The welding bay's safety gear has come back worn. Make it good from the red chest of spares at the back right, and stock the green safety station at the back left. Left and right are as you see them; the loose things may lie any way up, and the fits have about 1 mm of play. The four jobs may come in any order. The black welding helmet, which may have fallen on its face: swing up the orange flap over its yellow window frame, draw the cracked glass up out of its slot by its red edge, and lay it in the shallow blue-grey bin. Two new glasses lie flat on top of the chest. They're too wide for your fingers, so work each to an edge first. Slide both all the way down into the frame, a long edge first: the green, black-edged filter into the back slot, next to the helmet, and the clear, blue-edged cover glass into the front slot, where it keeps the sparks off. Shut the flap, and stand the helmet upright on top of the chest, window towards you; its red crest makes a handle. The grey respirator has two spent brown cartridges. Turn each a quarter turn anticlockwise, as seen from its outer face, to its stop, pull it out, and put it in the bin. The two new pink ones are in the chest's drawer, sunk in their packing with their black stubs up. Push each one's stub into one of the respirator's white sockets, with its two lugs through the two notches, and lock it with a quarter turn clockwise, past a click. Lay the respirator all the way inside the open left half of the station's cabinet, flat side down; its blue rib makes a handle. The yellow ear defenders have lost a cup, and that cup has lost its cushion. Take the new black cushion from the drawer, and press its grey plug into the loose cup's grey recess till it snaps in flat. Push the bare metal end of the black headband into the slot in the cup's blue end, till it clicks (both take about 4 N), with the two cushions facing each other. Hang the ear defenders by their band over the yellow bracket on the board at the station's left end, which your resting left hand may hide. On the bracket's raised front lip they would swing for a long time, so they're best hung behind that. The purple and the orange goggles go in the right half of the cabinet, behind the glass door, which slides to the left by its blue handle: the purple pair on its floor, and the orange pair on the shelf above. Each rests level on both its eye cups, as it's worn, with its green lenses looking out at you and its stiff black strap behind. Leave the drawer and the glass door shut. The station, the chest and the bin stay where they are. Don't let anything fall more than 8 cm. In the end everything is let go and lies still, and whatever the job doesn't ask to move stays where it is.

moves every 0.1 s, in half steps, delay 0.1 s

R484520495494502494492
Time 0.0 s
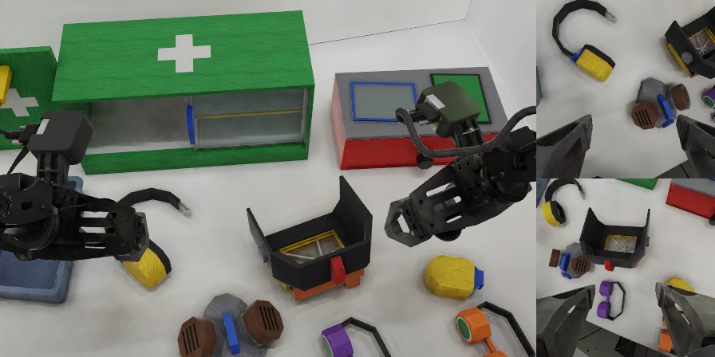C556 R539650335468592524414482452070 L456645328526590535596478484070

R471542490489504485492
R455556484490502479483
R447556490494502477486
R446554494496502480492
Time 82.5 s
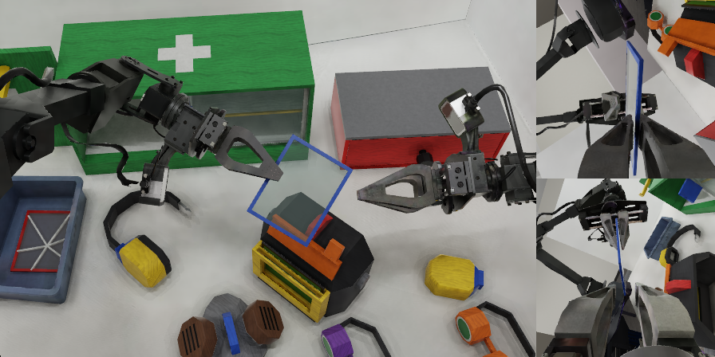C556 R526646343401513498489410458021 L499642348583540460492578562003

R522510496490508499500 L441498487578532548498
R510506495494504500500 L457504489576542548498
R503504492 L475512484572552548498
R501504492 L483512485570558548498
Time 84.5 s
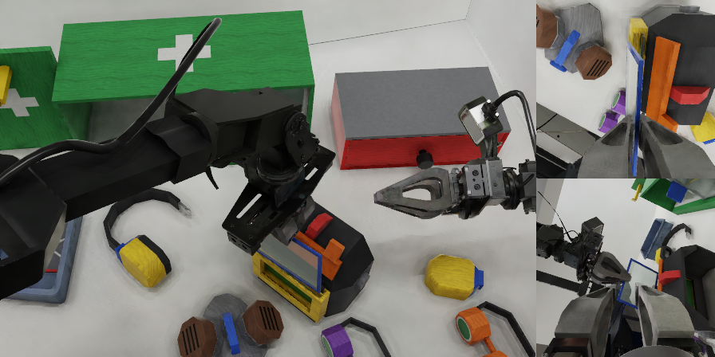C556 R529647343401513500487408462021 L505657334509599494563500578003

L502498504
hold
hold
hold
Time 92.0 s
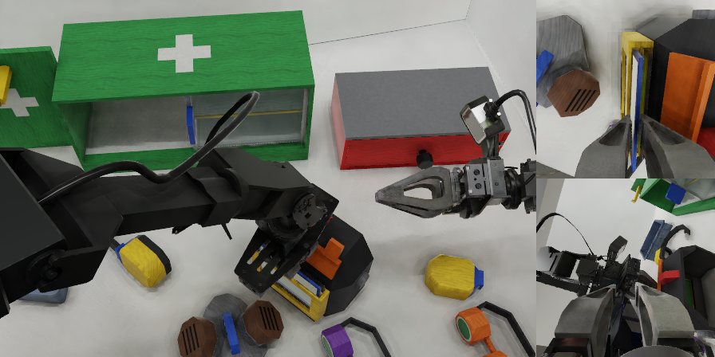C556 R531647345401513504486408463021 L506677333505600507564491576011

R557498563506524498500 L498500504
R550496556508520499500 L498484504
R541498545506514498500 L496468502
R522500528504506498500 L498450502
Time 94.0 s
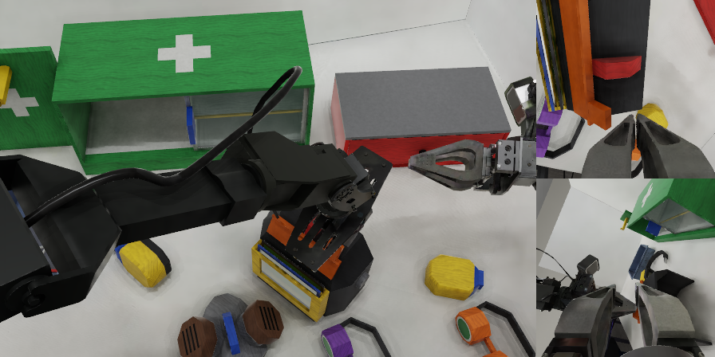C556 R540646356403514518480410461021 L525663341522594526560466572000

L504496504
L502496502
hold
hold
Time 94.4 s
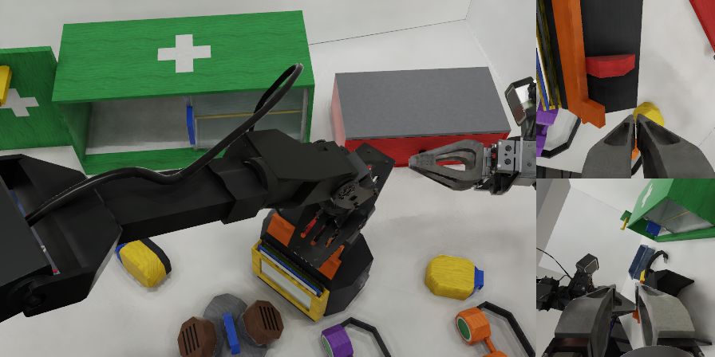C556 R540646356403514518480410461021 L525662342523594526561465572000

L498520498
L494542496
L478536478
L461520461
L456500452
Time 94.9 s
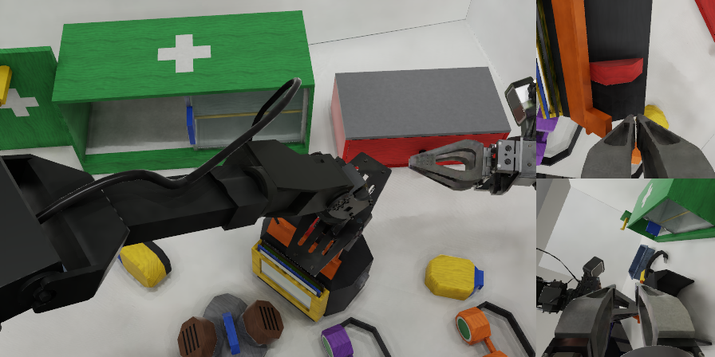C556 R540646356403514518480410461021 L523667340523594526561465571000

L458488451
L456500446
L456508446
L458522449
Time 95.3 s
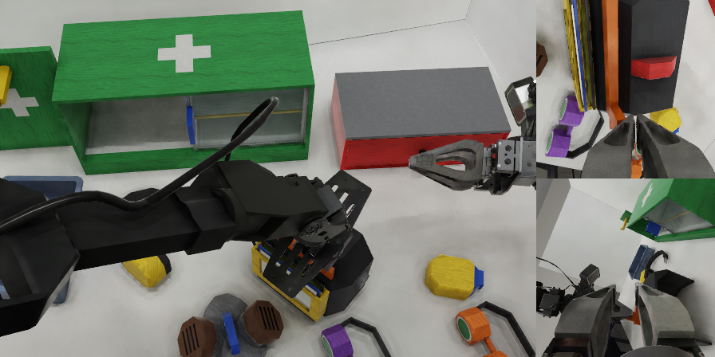C556 R540646356403514518480410461021 L517666333524593527560464571000

L463526455
L471524466
L478526474
L480528478
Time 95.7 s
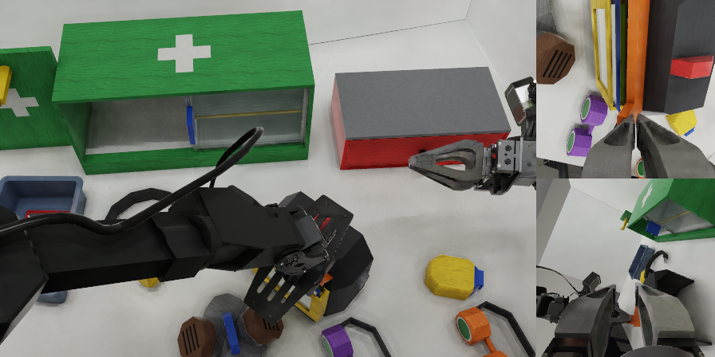C556 R540646356403514518480410461021 L513669328524593527560464571000

L481528480
L483528481
L483526483
L483526485
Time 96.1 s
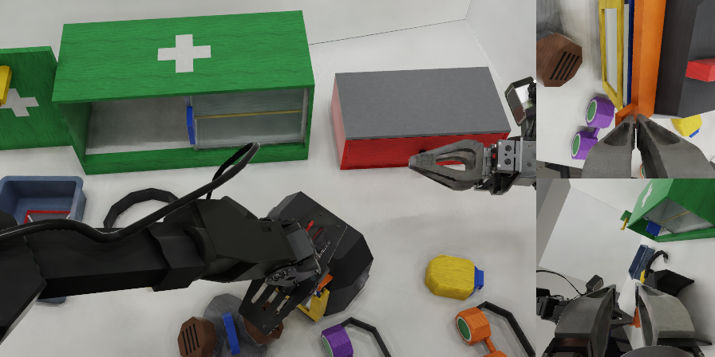C556 R540646356403514518480410461021 L512671326525593528560463571000

L485526487
L485528487
L487528485
L487522487
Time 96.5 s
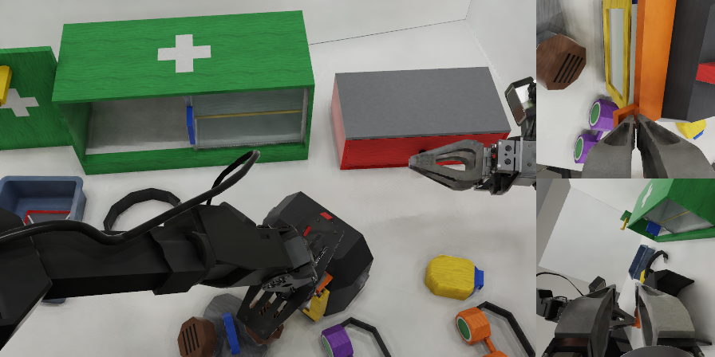C556 R540646356403514518480410461021 L511674326525593528560463571000

L487518487
L487516489
L487514489
L487514489
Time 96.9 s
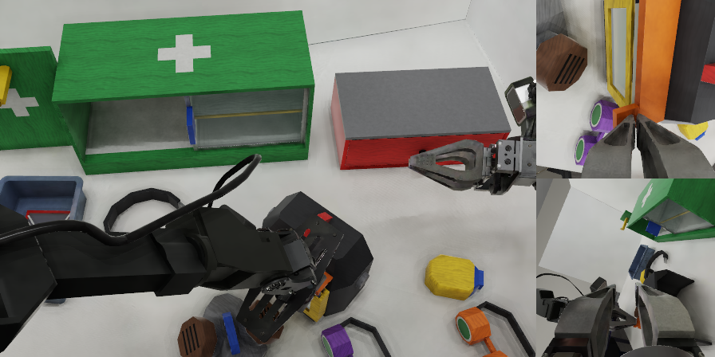C556 R540646356403514518480410461021 L511674326525593528560463571000

L487514489
L493510491
L494506496
L496504498
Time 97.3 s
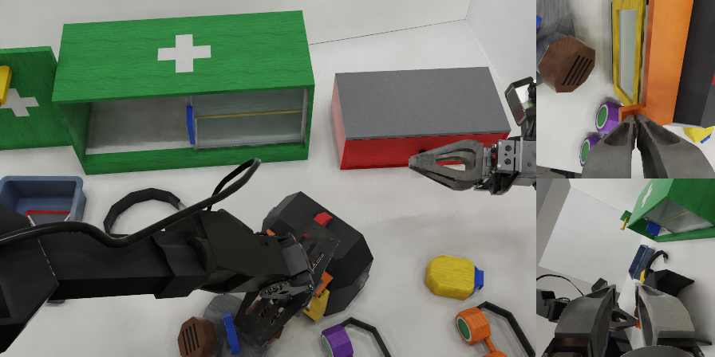C556 R540646356403514518480410461021 L510676324524593527560464571000

hold
hold
R488506497503518484500 L490468497500498500500
R477512492507536466500 L480434494500498498500
R463518483510544453500 L461432537524510478514
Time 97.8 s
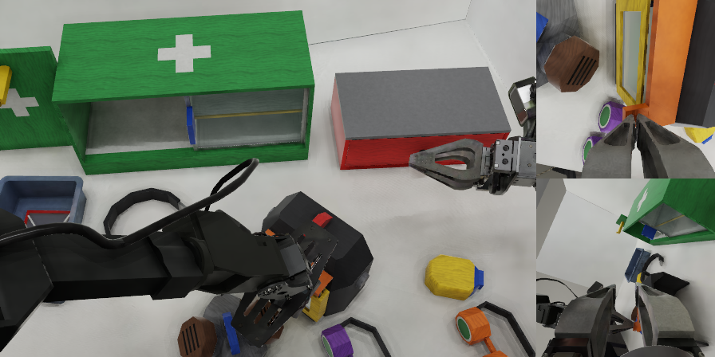C556 R539647357407522529468413462021 L508672323523594526560465572000

R456522476510546447500 L444450580545522459508
R456524474506540450506 L427468615565520463508
R458526475499534456506 L418476626576510474500
R460530475487530461505 L422486620584510499507
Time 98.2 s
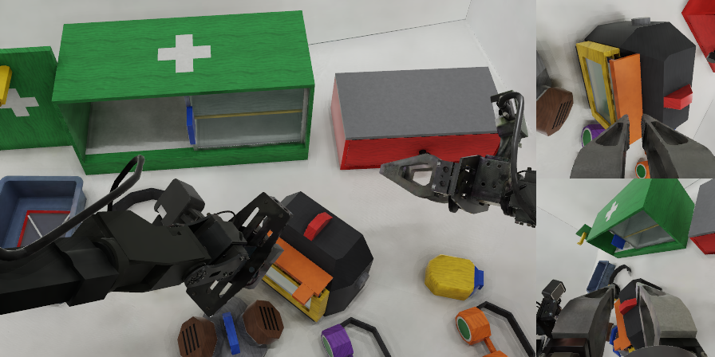C556 R531651355427544552436430469026 L498667339545575549560434545010

R460532473479528462500 L420496626587502515506
R460530475469534461500 L418508626579492538507
R454524478465538461500 L416516622576488554505
R454520478467540463500 L425518610567484567506
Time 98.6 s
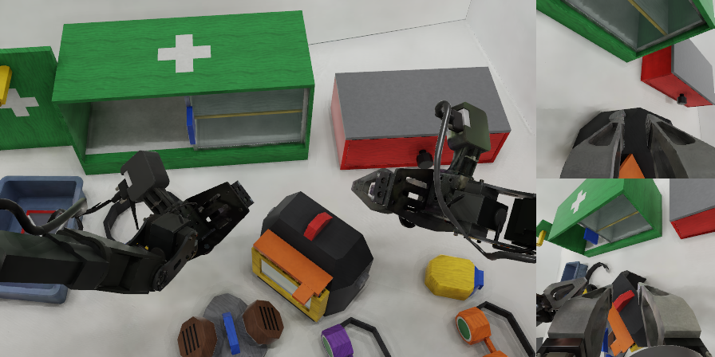C556 R524657351451568554418443497028 L485669359534551579576436508018

R459516485477538460500 L433512609564480573505
R461514487473544458506 L438508599556476577506
R459516483463554455506 L445508590550474578500
R460516479453560456505 L460502571539478561500
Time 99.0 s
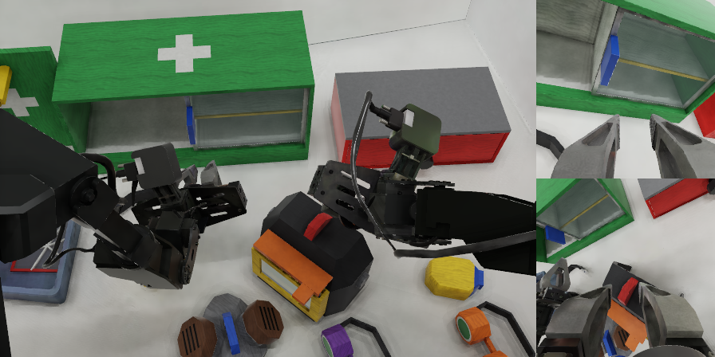C556 R517660349484586549411467530033 L473673376505530595598479501025

R460514479447562458500 L470498554530480547500
R467510481453550466500 L483492533518486525500
R473506484460538475500 L493486517511492509500
R486500495479522486500 L499486510506498500500
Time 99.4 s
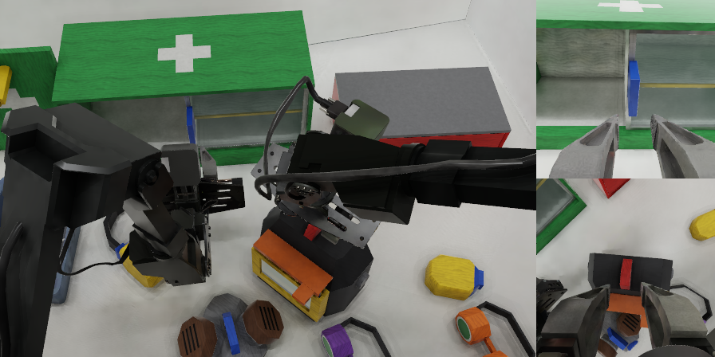C556 R512664345516596521422499562034 L470674381493519598600500508025

R494498502492510493500 L501486508
R498496504 L499486508
R498494506 L499488508
R500496506 L499486508
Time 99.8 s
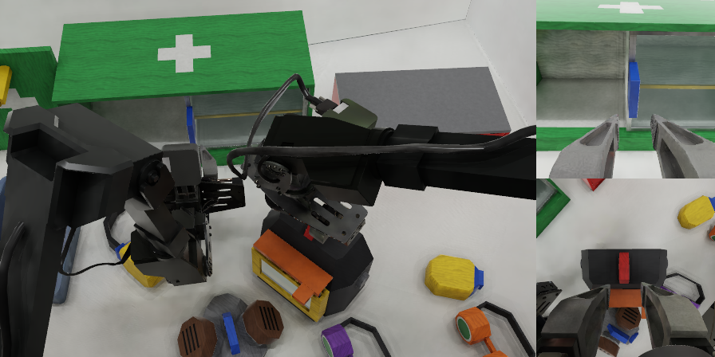C556 R512664344519597517424503565035 L470674382493518598600499508025

R498496506 L500490504
R500496504 L500492504
R500498504 L498492504
L500492502
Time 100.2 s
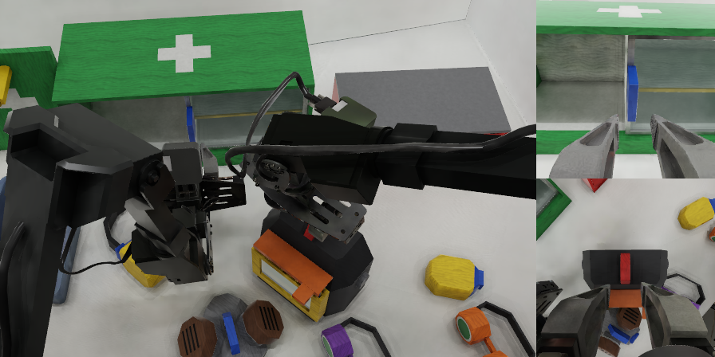C556 R511664345519597517424503565035 L470673382493518598600499508025

L498494502
hold
hold
hold
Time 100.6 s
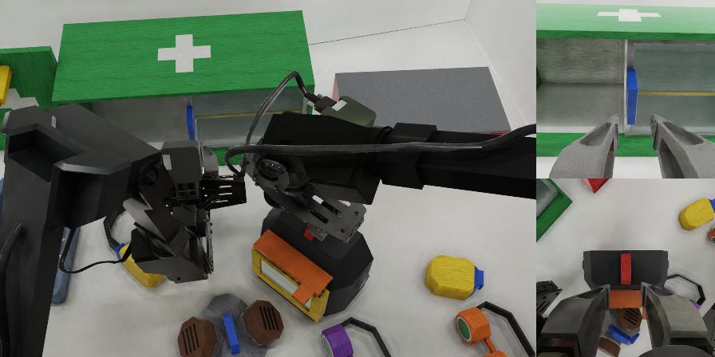C556 R511664345519597517424503565035 L470672382492517598600499508025

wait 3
R506520502 L496506520
R511542507 L493508540
R515554509 L492514550
R517556507 L492520548
R514536501 L498520528
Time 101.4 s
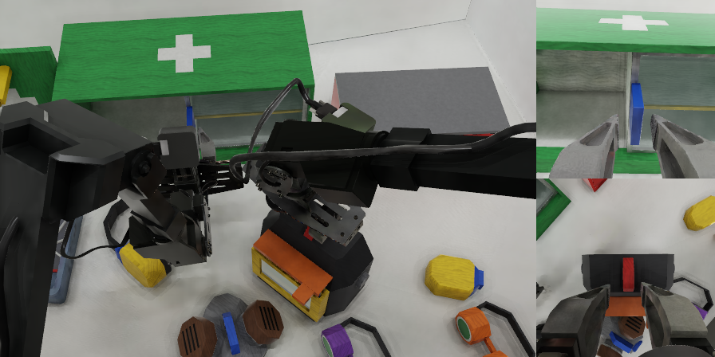C556 R512670347518597518425502566035 L469672390492516598600498509025

R510520497 L501516512
R508510495 L476514500
R509508493 L444514494
R509508493 L440512491
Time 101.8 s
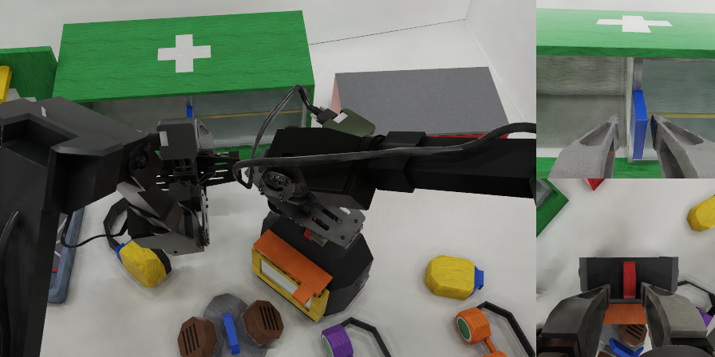C556 R513672348519597518425503566035 L466672392494515599600499507025

R506506494 L429512488
R504504496 L423508486
L421508486
R500500498498500500465 L415508485
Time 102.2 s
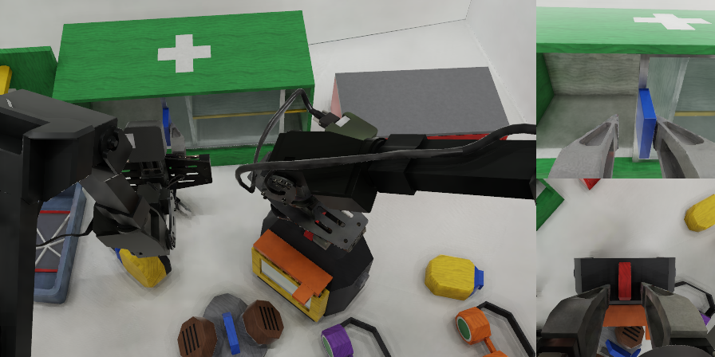C556 R514673347519597517425503566035 L454673391493516599600499507025

R500498500500500500465 L413508483
R498498502500500502479 L419506484
R500500500500500500487 L419504486
R500498500500500500487 L425506486
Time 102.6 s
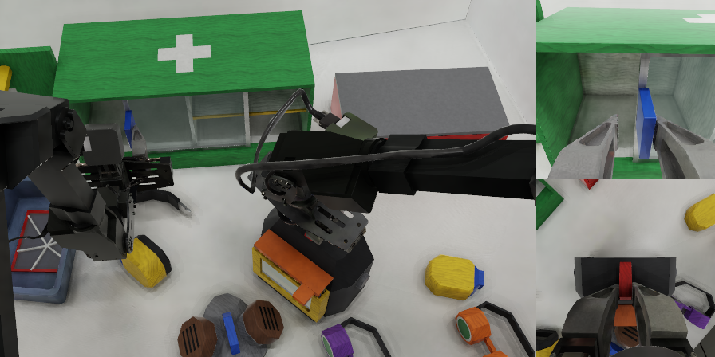C556 R513673347519597517425503566014 L441673390493516599600500507025

R500500500500500500487 L431508485
L447506488
L457506487
L465506487
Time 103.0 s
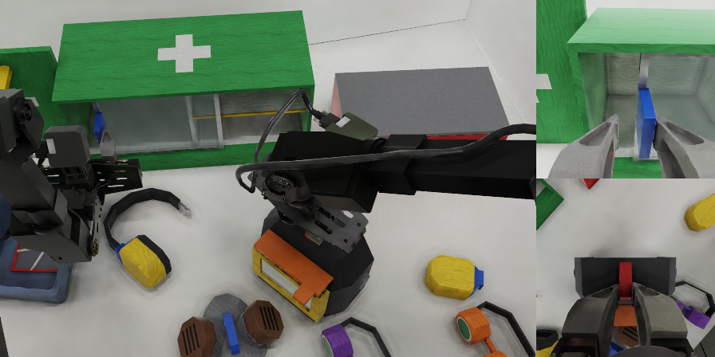C556 R513673347519597517425503566014 L432673389493516599600500507025

L467506487
L471506488
L473504490
L479506488
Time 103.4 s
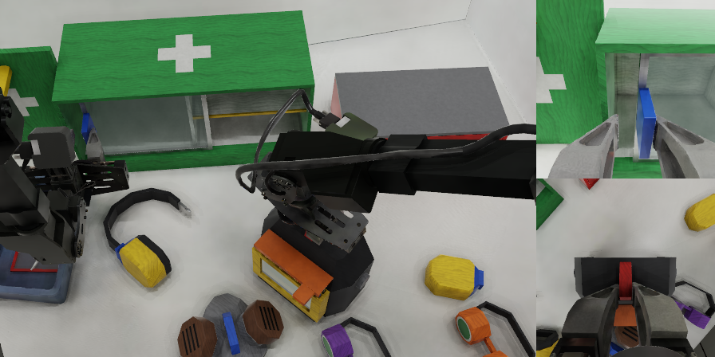C556 R513673347519597517425503566014 L428673389494516599600500506025

L479506490
L481506490
L479506490
L481506490
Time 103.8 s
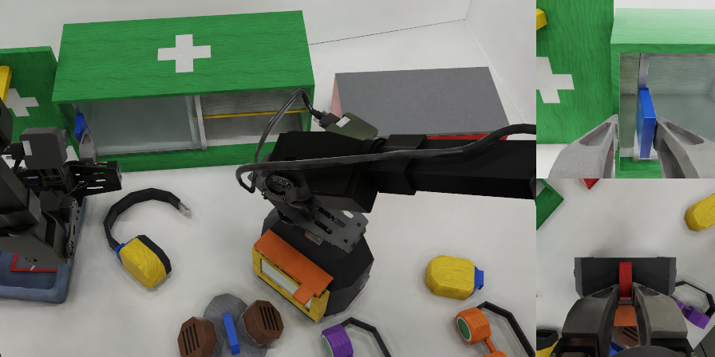C556 R513673347519597517425503566014 L425673389494516599600500506025

L485506491
L491506491
L495506492
L495506492
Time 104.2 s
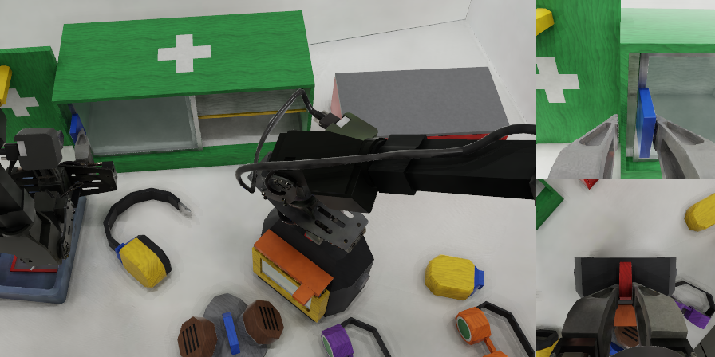C556 R513673347519597517425503566014 L424673388494516599600500507025

L495506492
L494504494
L498502496
hold
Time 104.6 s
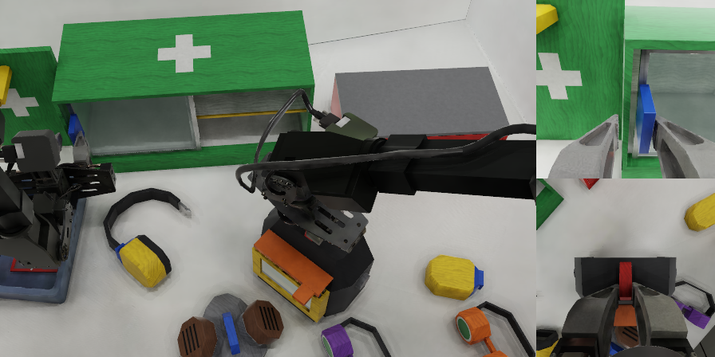C556 R513673347519597517425503566014 L424674387493517598600499507026

hold
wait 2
R500480502 L513500485
R500460502 L525498468
R514440521498494504490 L526496456
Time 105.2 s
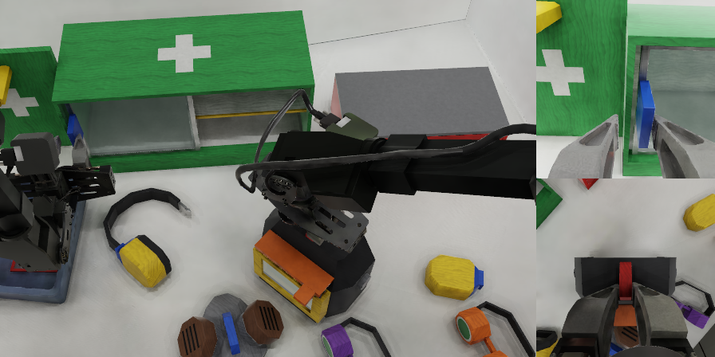C556 R515673346521596516425506566014 L424674385491517598600498509026

R523422542497488510490 L522490454
R550410574499484512490 L516492469
R567404594499480514490 L513494487
R576402604501476514490 L510498499
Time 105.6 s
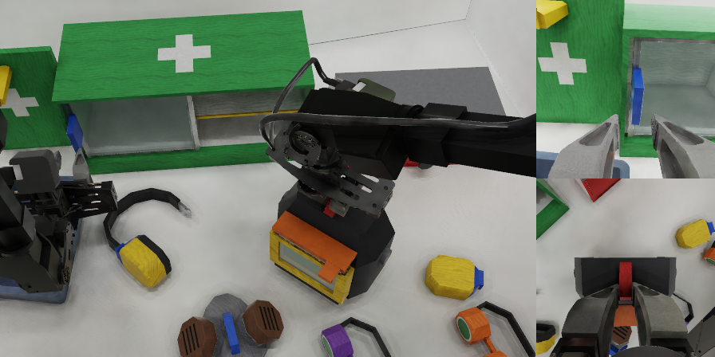C556 R523661355517598514417506555014 L425673379491517598600498509026

R578404606505474514490 L510500501
R575414612505472512490 L510500501
R573422620507470511490 L510500501
R572438630507472509490 L508502501
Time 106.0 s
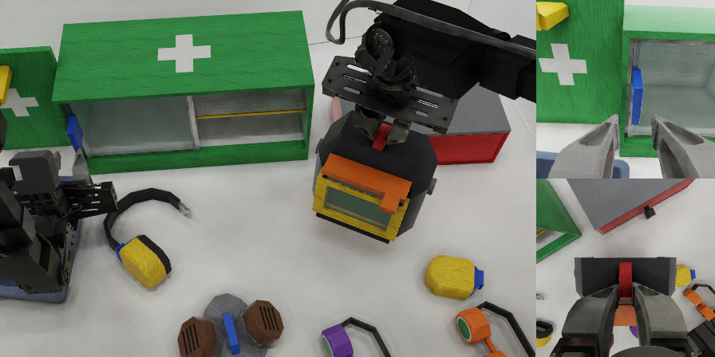C556 R538649373509598516407503537014 L425673379491517598600498509026

R570454636508470507490 L508502501
R565474640506468502490 L506502500
R563482641506466502490 L506502500
R557484639508466503490
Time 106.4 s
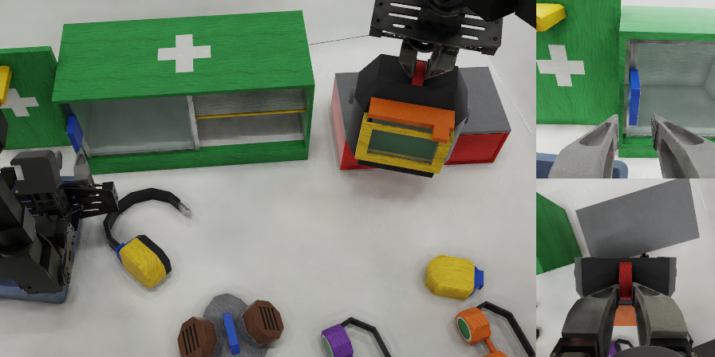C556 R550645395505598518401503516014 L426673379492517598600498508026

R557484637512466501490
R544482610512472501490
R533478587514478503490
R514476551512488503490
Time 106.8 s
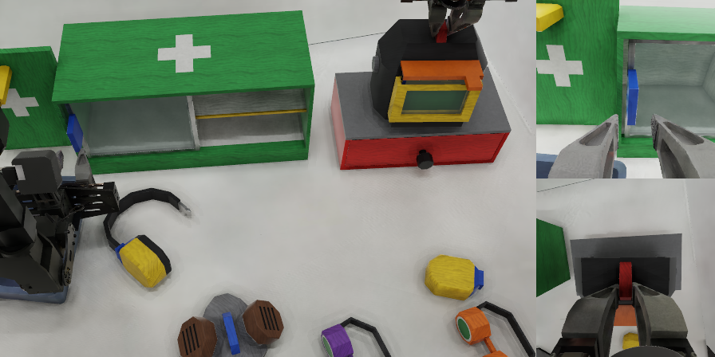C556 R561646413503598521400504497014 L426673379492517598600498508026

R500476528510496505490
R495474516508498505490
R493474513508498503490
R495474514508498503490
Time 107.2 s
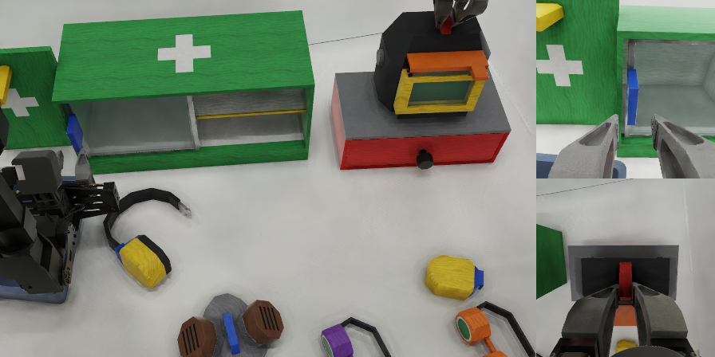C556 R561647415502598522400503495014 L426673379492517598600498508026

R495476512508500503490
R497480510506500502490
R498484506
R500488504
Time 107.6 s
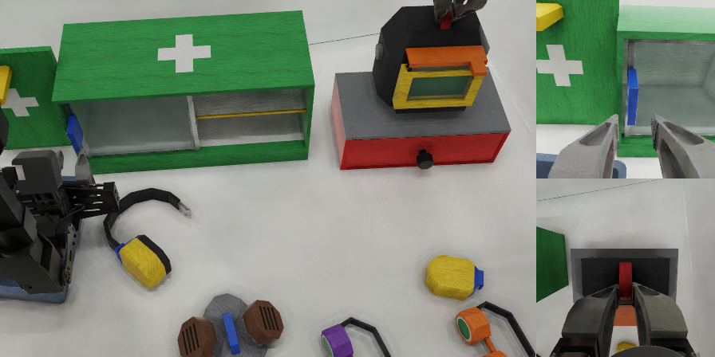C556 R561645417501597524400503495014 L426673379492517598600499508026

R500490502
R498494500
R498494500
R500494500
R502494500
R502494500
R502494500
R500494498
R498494500
hold
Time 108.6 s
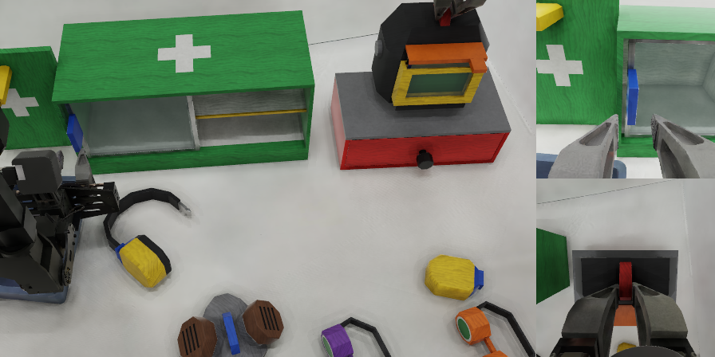C556 R560644417501597525400503495014 L426673379492517598600499508026

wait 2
R500510500
R500520500
R500524500
R500526496
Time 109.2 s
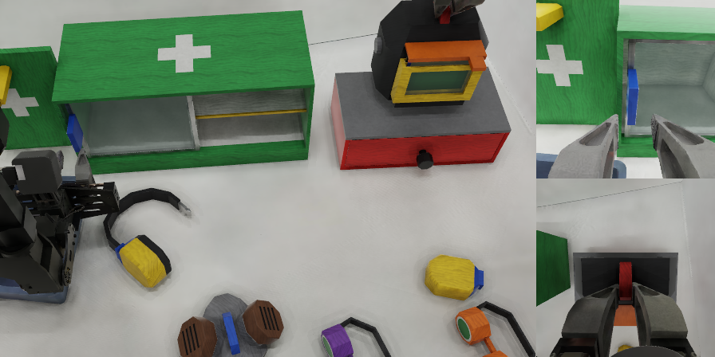C556 R560644418501596527400502495014 L426673379492517598600499508026

R500528494
R500530494
R500532494
R500534494
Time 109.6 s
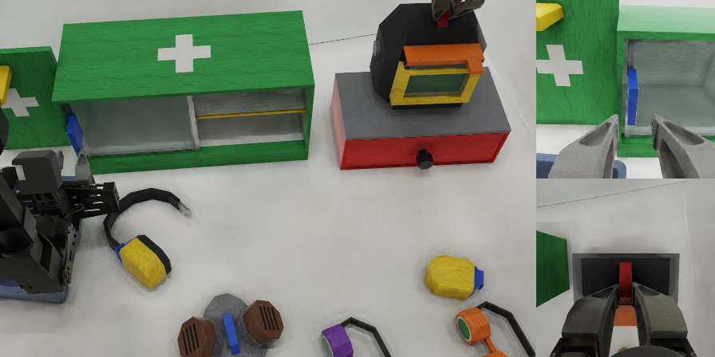C556 R560646418501596527400502494014 L426673379492517598600499508026

R500532494
R500528494
R499526492
R501526492
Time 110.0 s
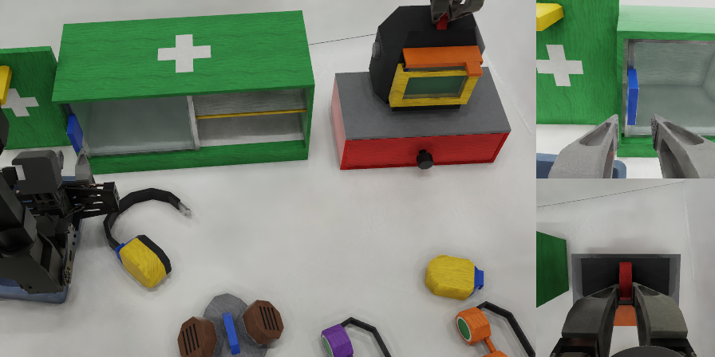C556 R560647418501596527400502494014 L426673379492517598600499508026

R499526492
R500524494
R500520496
R500516496496498500521
R500514498496498500521
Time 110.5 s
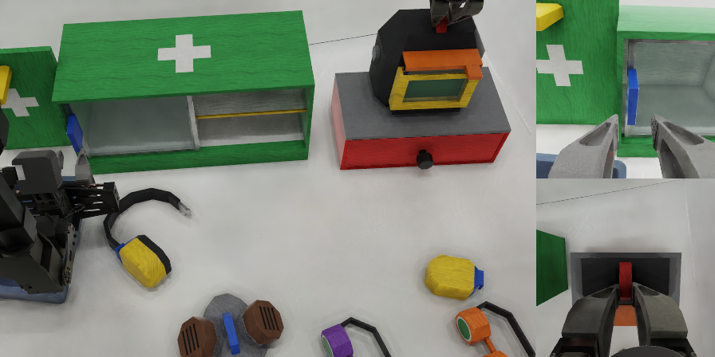C556 R560648417501596526400502494017 L426673379492517598600499508026

R500512498496500500516
R500510498
R498508498
R498504500
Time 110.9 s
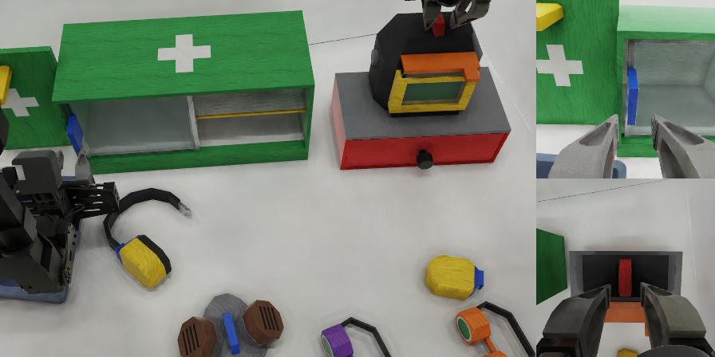C556 R560649417501597525400502494033 L426673379492517598600499508026

hold
hold
hold
hold
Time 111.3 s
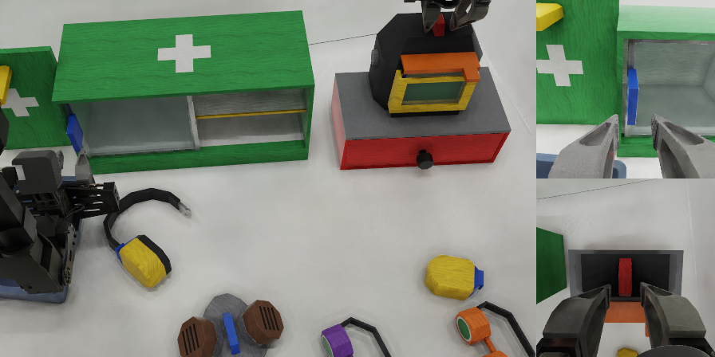C556 R560650417501597525400502494033 L426673379492517598600499508026

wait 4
R497470488 L525498486497510508500
R498440476502498500500 L551496470495522516500
R487444433501506512500 L586486451494540524508
R476460396502516526500 L607476436496552530508
R466504373494512524495 L618474427499558532510
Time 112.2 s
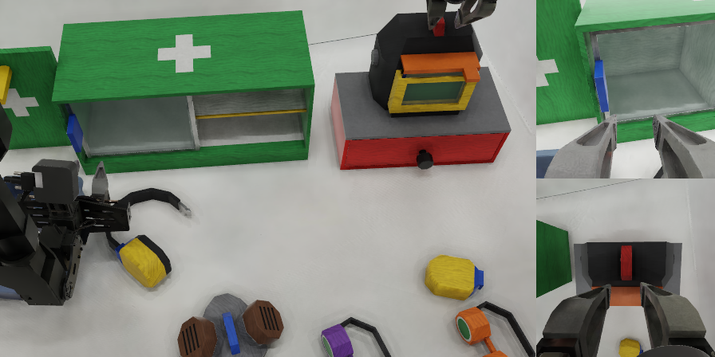C556 R559643408496597524400496498033 L438672371509522597598512488032

R464538367487504515495 L620476425501562532507
R464560369479496506500 L620478423506564531509
R466570369474494502500 L619478421510564531506
R470574373472492500500 L621480419516566529508
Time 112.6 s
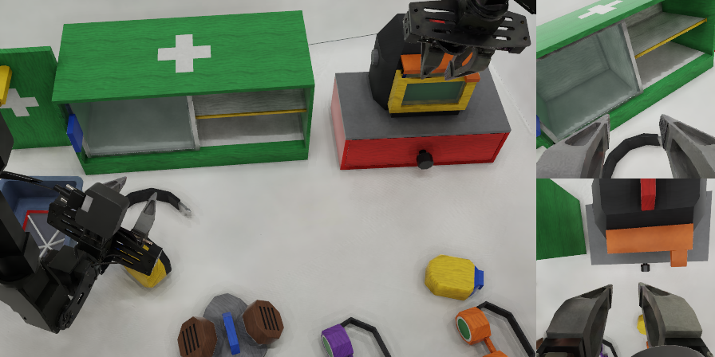C556 R553651386489598514401489499029 L459668359540524588582533453042

R470578371472490498500 L623480419520570528506
R470576371472488496500 L621480419524572524509
R472576369472488494500 L619480419528574522506
R474578370470486494500 L608482424531570518507
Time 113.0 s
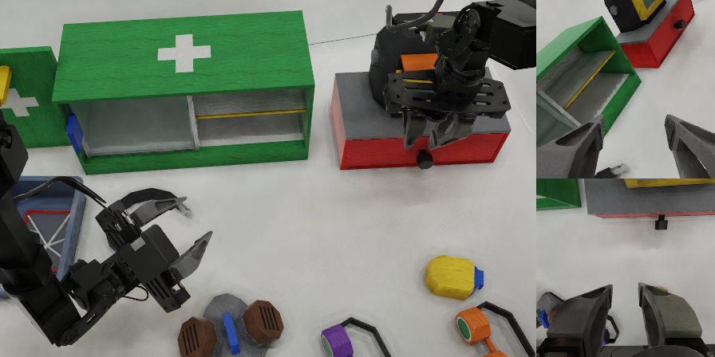C556 R547664365491600498401491494029 L480665345571522567549554431052

R476578370471484492500 L598484431531564514505
R478578370471482490500 L574486452525548508505
R478582368469480488500 L555488468520536506500
R480584366467476483500 L529490486512520503500
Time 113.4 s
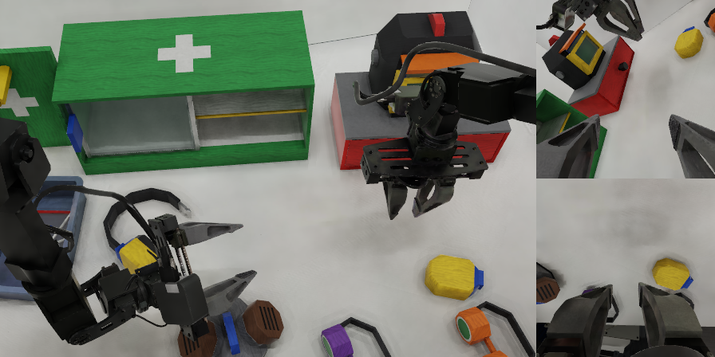C556 R542676345496598482401493484029 L494663334587520545521567429058

R483584364465474481500 L512494499506508500500
R484580370470472480495 L506496504
R490574375472470480495 L504496504
R496560397479476482500 L504496504
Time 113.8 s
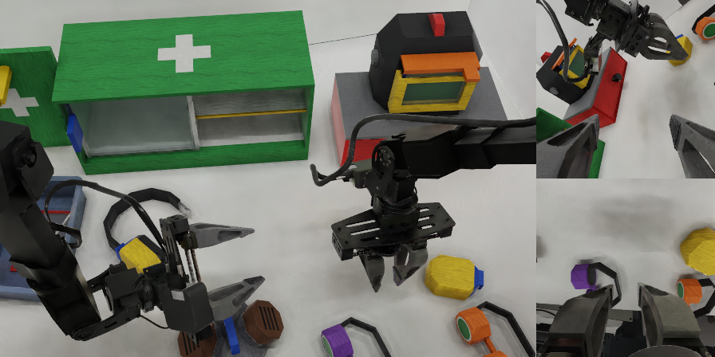C556 R537689324510594467405499468025 L496663333589520542518569430058

R502546420483480485500 L504496504
R510528449489490489500 L502496504
R514516469493496491500
R516508481494500494500
